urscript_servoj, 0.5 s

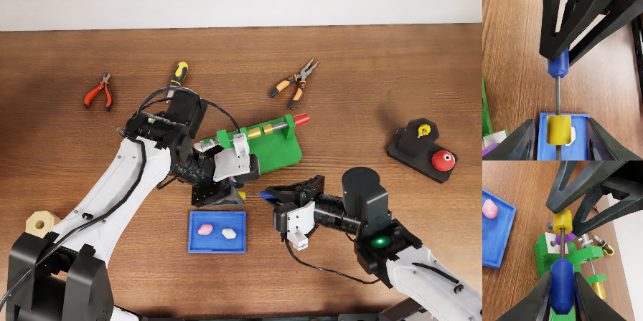R joints 24 68 21 18 -37 -68, 249 -27 149, 39 84 -38, 71 -1 70, 16. L joints -21 96 72 -61 41 62, 251 39 158, -19 -64 -75, -97 -1 25, 37. Camera 39 34 883, 36 0 -93, -2 -100 -1
servoj([0.4228, 1.1834, 0.3741, 0.3066, -0.6508, -1.1910]) # right
rq_move(211) # right
servoj([-0.3592, 1.6770, 1.2486, -1.0703, 0.7224, 1.0812]) # left
rq_move(155) # left

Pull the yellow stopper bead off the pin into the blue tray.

rq_move(252) # right
servoj([-0.3597, 1.6868, 1.2482, -1.0695, 0.7201, 1.0810]) # left
rq_move(158) # left
